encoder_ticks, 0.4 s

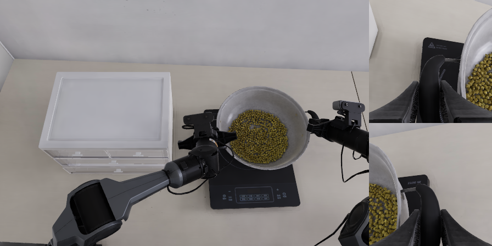R joints -23 97 -60 59 46 -69, 399 -380 170, 65 31 -69, 11 -94 -31, 20. L joints -62 114 -87 46 48 -97, 357 -53 162, 67 -7 -74, 13 -97 21, 21. Camera 3 2 935, 44 2 -90, 5 -100 0
1787,3148,1362,2716,2566,1266,20,1346,3347,1059,2571,2594,946,21

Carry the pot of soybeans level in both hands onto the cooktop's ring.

1801,3187,1410,2803,2530,1170,0,1347,3361,1127,2656,2567,849,0
